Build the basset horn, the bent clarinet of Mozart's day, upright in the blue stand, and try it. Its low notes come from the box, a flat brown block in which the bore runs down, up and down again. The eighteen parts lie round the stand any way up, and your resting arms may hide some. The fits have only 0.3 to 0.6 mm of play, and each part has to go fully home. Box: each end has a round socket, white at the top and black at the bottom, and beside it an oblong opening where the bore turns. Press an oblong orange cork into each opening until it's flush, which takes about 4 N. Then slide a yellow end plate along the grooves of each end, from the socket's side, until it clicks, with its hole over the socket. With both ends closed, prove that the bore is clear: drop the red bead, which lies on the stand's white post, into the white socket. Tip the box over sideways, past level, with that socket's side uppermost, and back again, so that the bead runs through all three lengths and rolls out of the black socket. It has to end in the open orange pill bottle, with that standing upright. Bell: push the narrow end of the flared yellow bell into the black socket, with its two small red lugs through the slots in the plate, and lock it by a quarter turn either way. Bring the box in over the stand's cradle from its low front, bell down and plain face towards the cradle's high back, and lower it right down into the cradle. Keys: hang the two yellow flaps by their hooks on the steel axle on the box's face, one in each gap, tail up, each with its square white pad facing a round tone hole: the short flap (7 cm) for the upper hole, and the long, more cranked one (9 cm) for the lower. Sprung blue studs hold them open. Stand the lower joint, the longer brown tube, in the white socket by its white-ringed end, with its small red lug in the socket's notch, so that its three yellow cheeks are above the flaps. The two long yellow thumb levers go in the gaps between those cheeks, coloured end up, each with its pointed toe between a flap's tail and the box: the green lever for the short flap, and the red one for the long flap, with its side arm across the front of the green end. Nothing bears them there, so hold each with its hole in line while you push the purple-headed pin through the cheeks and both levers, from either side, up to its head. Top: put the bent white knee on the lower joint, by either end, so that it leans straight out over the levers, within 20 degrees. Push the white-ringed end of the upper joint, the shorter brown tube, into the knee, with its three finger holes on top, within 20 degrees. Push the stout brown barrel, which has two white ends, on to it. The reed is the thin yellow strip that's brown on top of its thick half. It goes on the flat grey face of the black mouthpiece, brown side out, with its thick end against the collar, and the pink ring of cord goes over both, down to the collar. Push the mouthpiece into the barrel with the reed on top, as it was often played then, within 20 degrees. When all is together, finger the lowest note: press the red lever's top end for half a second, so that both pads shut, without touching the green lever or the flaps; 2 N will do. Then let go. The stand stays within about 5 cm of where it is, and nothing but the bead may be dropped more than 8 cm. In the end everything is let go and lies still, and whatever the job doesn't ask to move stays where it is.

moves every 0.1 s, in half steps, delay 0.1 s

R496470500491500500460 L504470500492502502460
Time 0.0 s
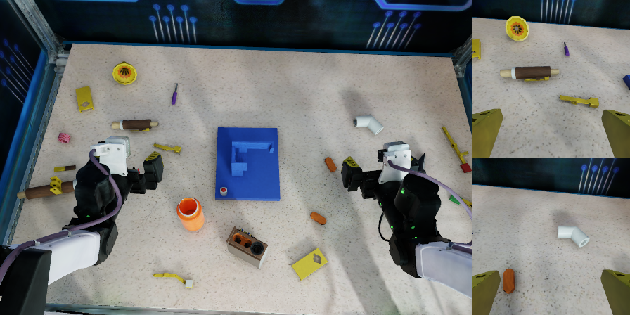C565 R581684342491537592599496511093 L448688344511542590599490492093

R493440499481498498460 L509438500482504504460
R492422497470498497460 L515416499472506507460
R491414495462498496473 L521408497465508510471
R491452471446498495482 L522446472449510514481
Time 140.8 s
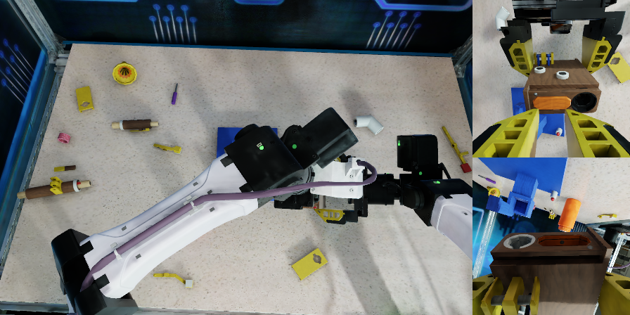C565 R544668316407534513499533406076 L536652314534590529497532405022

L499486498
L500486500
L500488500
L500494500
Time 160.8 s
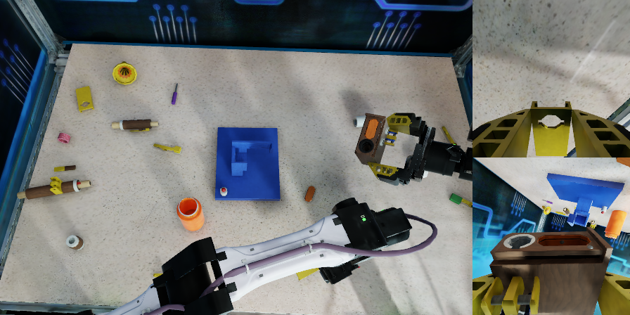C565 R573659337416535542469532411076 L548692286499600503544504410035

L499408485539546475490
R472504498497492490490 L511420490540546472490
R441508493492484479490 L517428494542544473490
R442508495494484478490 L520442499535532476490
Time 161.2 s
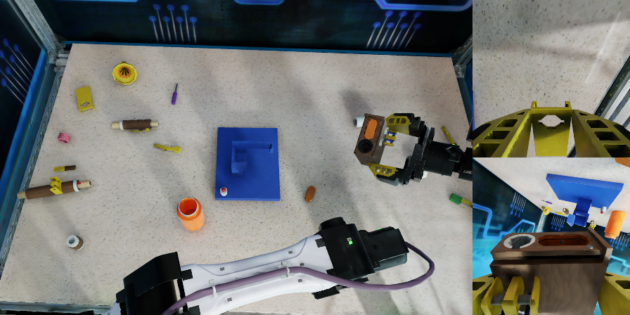C565 R571659336416537540471531410076 L544683281505599515524513404035

R436508491496482473490 L522442500535532476490
R439516485495480467490 L522438500536534474490
R453516489495484471490 L518442500533528475490
R444512480498480468490 L521432497534530475490
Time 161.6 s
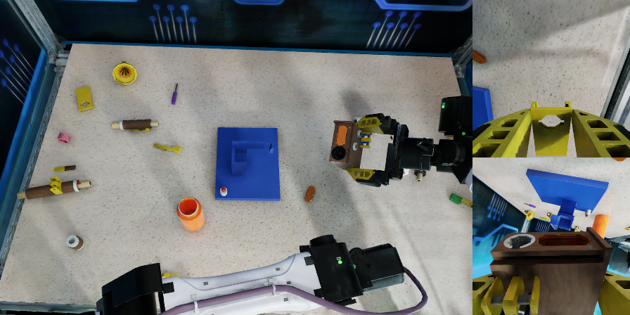C565 R559659334417547529486532406076 L543681280511596524508524403035

R445520473495478462490 L524428495540532472490
R461520479496484469490 L519438498533526475490
R457518472497478466490 L518434496537528476490
R458520467498476463490 L522428496541530474490
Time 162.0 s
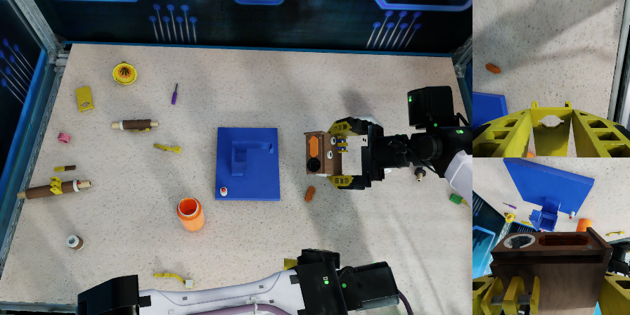C565 R549659329421558518502532405076 L544678278519593533494534406035

R451518459500470458490 L518426491545534474490
R446516448501466455490 L519418489549536472490
R457516443501466455490 L520414490550536469490
R468518442502468453490 L520412490552534470490
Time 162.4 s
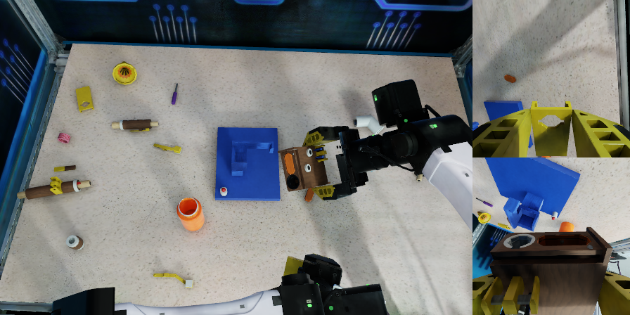C565 R539659322429570506523531408076 L543674276528586542478549415035

R476516441504466454490 L518412491554532470490
R482514440506466453490 L517412490554530470490
R489512441506464453490 L514414487554528470490
R494510441509464454490 L512412488556526469490
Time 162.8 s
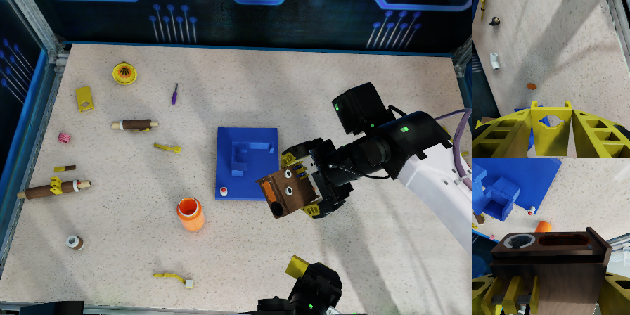C565 R531659312443582496545528415076 L543670273540575552465565433035

R500508445509464454490 L511412486556524469490
R506506444510464455490 L508414485558522468490
R515508466508476465490 L511422481558518468490
R522512485505486473490 L512430479557514466490
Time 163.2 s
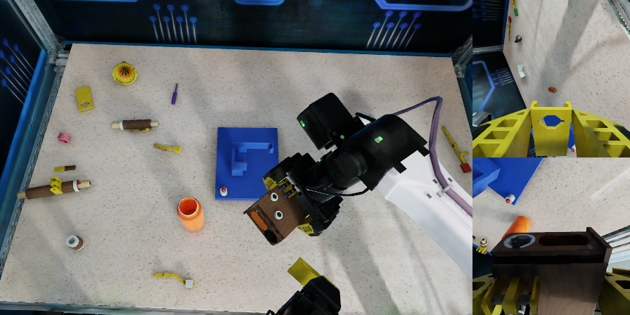C565 R527657302458590491565523427076 L543667269552561560456579458035

R525514501504496480490 L510440484555510467490
R520512506503498483490 L502446490554508465490
R515510508503498488490 L495438507538502464490
R515510508503498488490 L492428515523496465490
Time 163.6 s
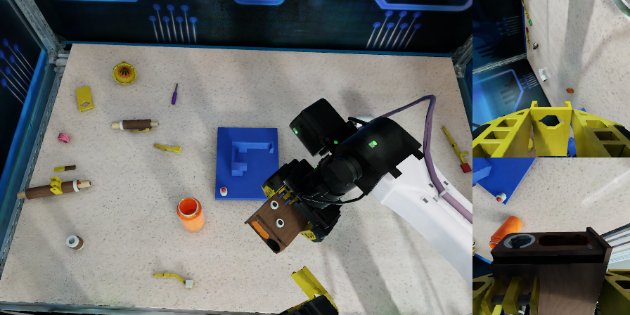C565 R528658300463592490568520430076 L542669266560544567453587485035

R512508506502498490490 L493418519511494463490
R508504503501498493490 L489420519505494464490
R505502502 L483432519502494468490
L480442523502492472490
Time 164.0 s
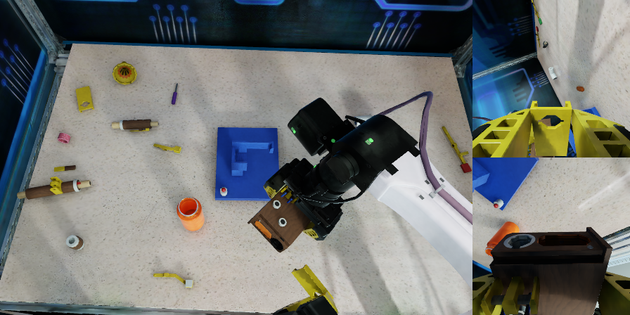C565 R529659301467594490570517431076 L542666267563537568456589492035

L480448523500492473490
L484450517500494473490
L487450511500494473490
L492450506500496473490
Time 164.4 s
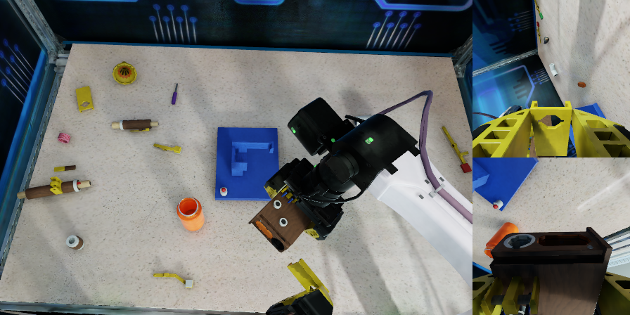C565 R530659301468594490570517431076 L541666269562536569456590492035

L492450506499496474490
L492450506499496474490
L492450506499496474490
L495454504499496474490
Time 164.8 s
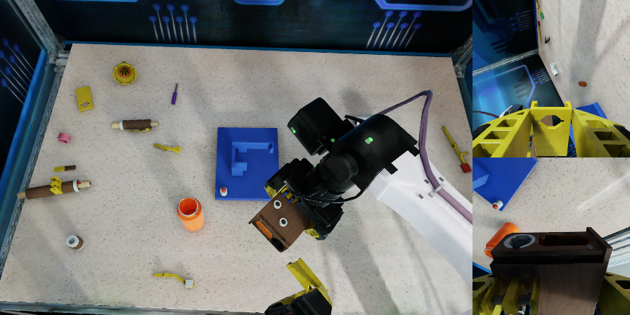C565 R530659301468594490570517431076 L540664269563535569458590492035

L500466504499496479490
L502480504499496485490
L504490503500496491490
L501494502
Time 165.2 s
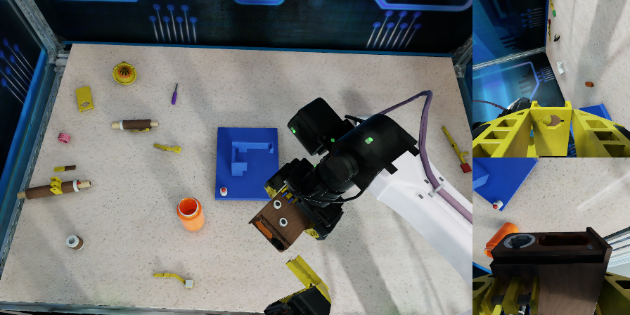C565 R530659301468594490570517431076 L540660270565530570466594491035

hold
hold
hold
L502504499
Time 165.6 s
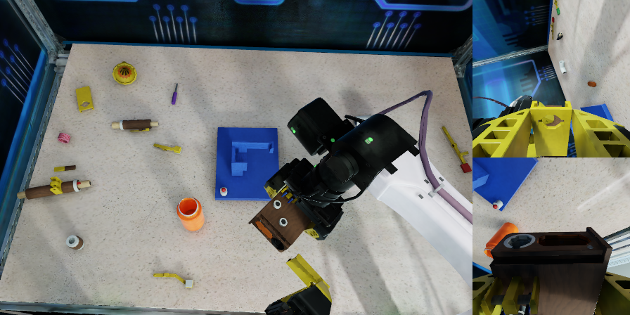C565 R530659301468594490570517431076 L540659270564528571468594491035

L502504499
L501504497
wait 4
L495502504
L491500509501498502490
L486502513
L484502517
L483500515
L487492511
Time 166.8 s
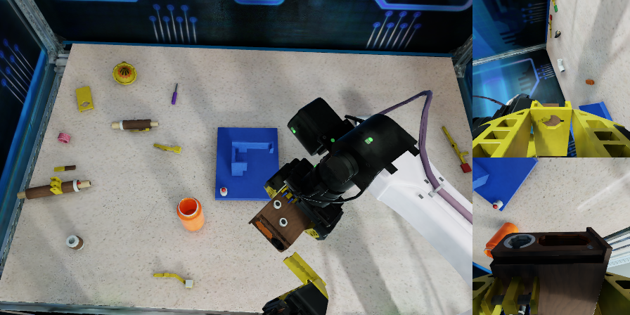C565 R530659301468594490570517431076 L538660272563529572467594491035

L492488506
L493490508
L493492508
L492492506
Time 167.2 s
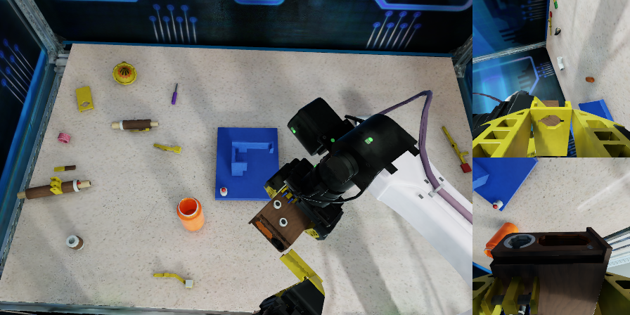C565 R530659301468594490570517431076 L537660273562529573467594490035

L497488504
L499486503
L499492503
L497496504
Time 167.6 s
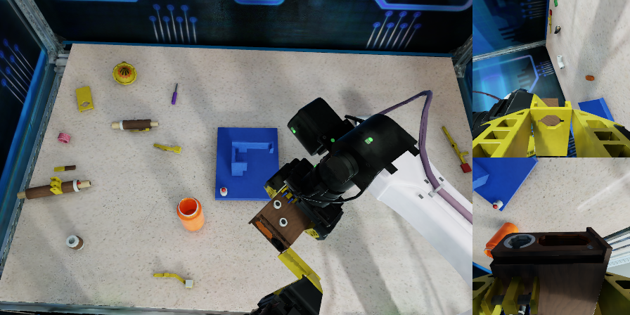C565 R530659301468594490570517431076 L537660273562529573468594490035

L500492504
L503488505
L503490505
L500494504
L502490504
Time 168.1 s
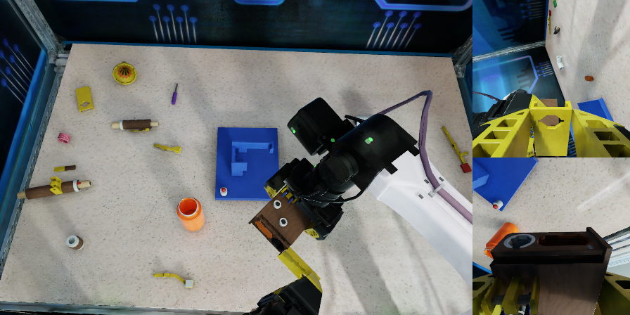C565 R530659301468594490570517431076 L537660273562529572467594490035

L503488505
L502488504
L502490499
L500490500
L500488500
L500488500
L500488500
L500488500
L500488500
L500490500
L500492500
L500494500
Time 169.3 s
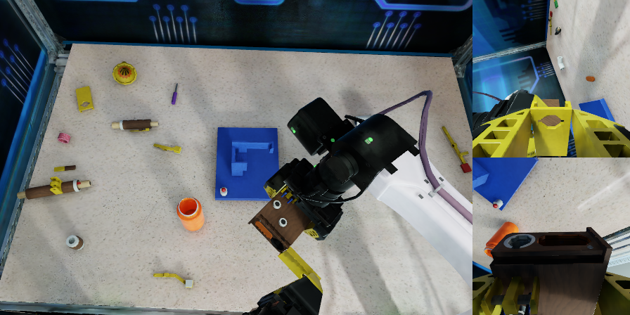C565 R529659301467594490570517431076 L537659273563529572468594490035

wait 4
L501502497
L500502496501500502490
L500498500
L499498503
L499502503
L497504504
L499502503
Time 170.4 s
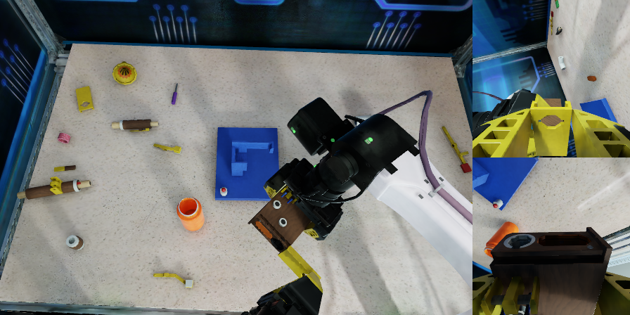C565 R529659301467594490570517431076 L536659274563529572468594491035

L502498504
L503502501
L502506499
L504502498
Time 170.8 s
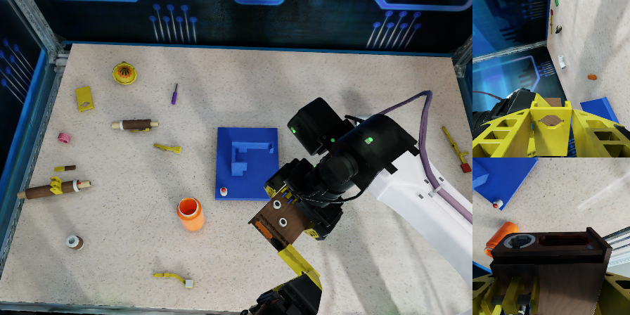C565 R529659301467594490570517431076 L536659274563529572467594491035

L504500500
L503500496
L504502494
L502502495
L502500495
L502500495
L502500495
L502500495
L502500495
L500500496
hold
L497498504
L493496508
L493496508
L490496507
L489496510
L486496513
L484496517
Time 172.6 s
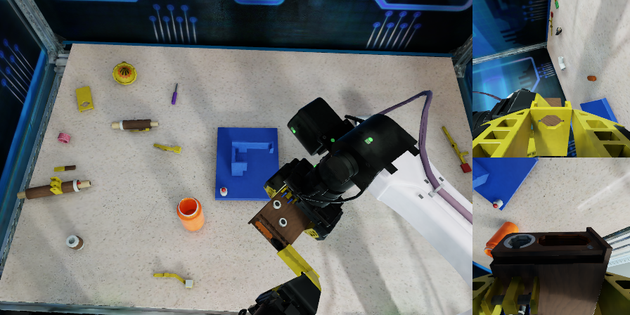C565 R529659301467594490570517431076 L536659274564529571467594491035

L485496516
L487496515503494501490
L488498517504494503490
L488496517504494503490
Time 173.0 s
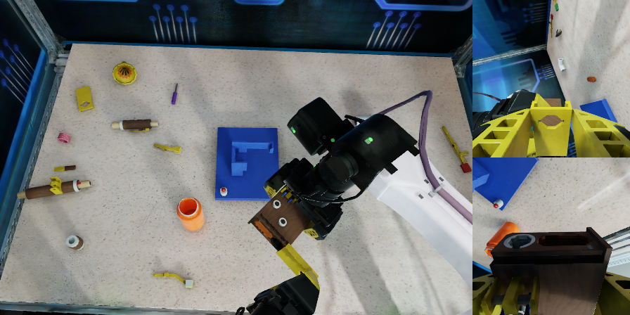C565 R529659301467594490570517431076 L536659274565530570467594491035

L487496515504494503490
L487496515504494503490
L491496513503494501490
L495498507
L495498504
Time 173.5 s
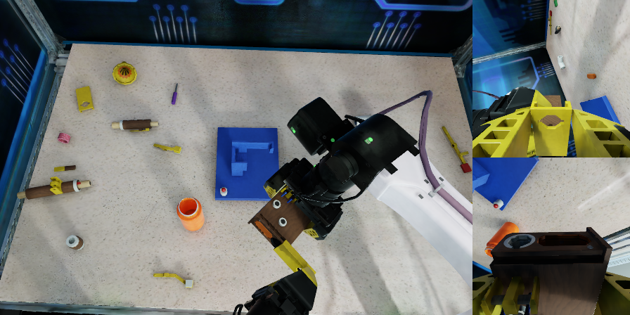C565 R529659301467594490570517431076 L534658276564530571466594491035

L497498504
L497498504
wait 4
L501498497500500500514
L503498496500502500509
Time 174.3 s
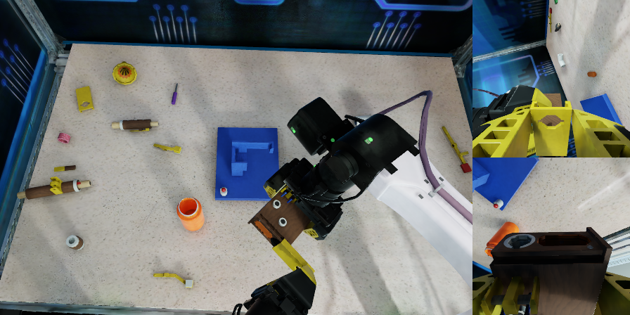C565 R529659301467594490570517431076 L534658276563529572466594491035

L497496490500502500508
L497498479
L493502472496506502500
L491504471496506502500
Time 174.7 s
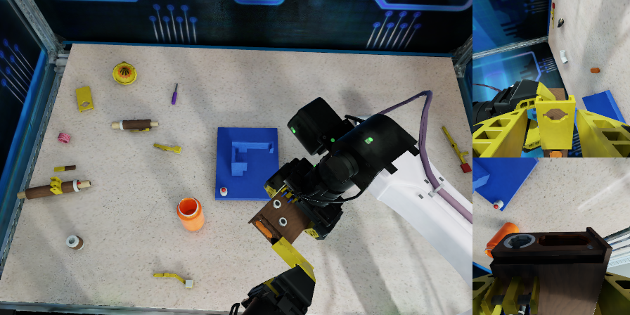C565 R529659301468594490570517431076 L533656277562528574467594492044

L492504469496506502500
L492512469495506504500
L492522469493506508500
L492526470493506508500
